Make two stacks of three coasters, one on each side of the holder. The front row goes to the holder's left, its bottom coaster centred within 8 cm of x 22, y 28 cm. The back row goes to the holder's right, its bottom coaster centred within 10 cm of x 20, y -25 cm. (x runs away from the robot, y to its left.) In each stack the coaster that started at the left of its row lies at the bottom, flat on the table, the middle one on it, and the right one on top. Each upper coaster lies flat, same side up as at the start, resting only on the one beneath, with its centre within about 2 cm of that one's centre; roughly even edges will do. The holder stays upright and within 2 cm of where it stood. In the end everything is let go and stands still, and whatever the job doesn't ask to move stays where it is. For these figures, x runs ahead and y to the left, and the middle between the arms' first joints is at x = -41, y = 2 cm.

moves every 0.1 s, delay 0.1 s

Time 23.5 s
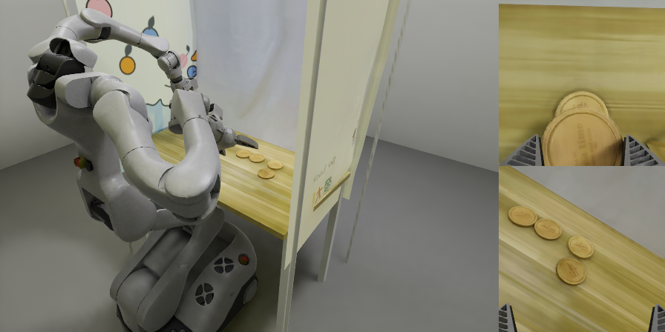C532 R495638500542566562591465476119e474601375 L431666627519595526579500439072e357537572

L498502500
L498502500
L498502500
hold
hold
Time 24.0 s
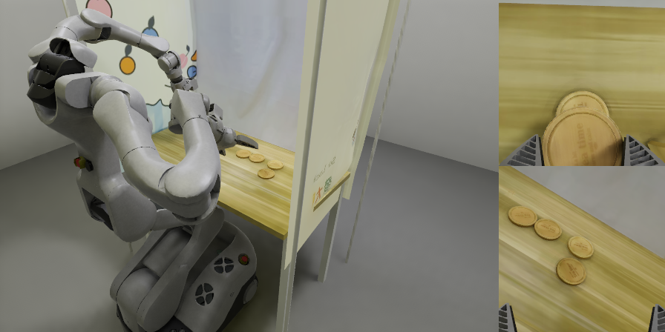C532 R495638500542566562591465476119e474601375 L430666627519595525580501440072e358537572

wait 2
L506508507
L512517514
L513523515
L510525514
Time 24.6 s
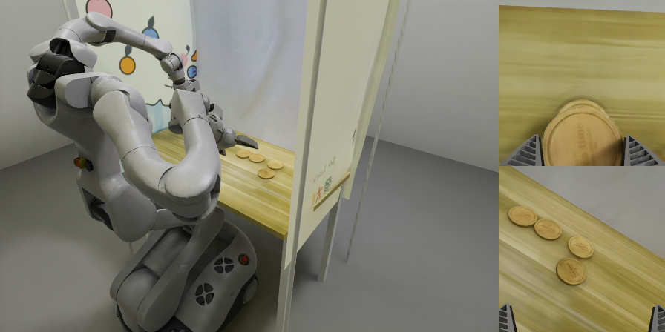C532 R495638500542566562591465476119e474601375 L433670631519595525580500440072e362541573

L506525508
L502524502
L501520501
L501517502
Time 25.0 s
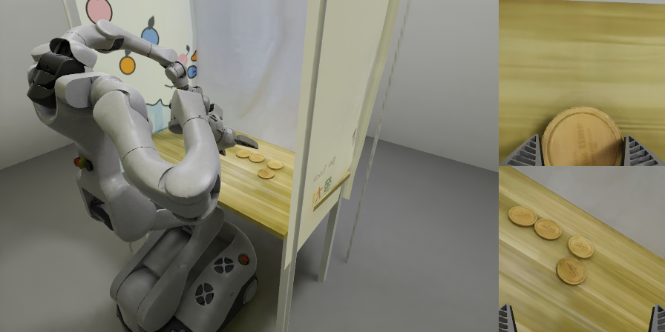C532 R495638500542566562591465476119e474601375 L435680633518595525580500440072e368547573

L501514502
L500512502
L500508502
L500506502
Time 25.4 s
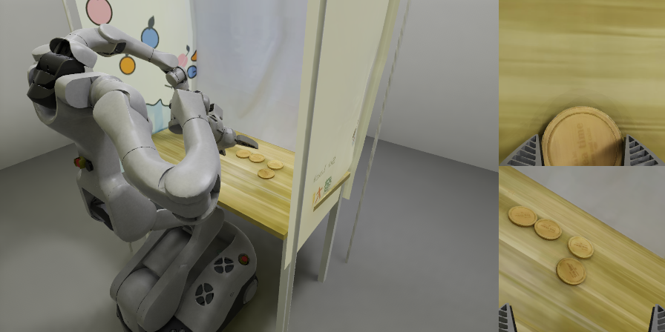C532 R495638500542566562591465476119e474601375 L435685633518595525580500440072e369550574

L500503502501501500519
L500501503501501500519
L500496502501501500515
L500493502
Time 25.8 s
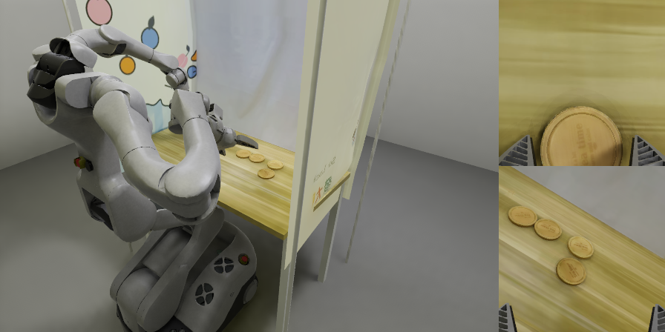C532 R495638500542566562591465476119e474601375 L435686633519595525580500440087e369551574

L499486503
L499480503
L500473502
L501469501
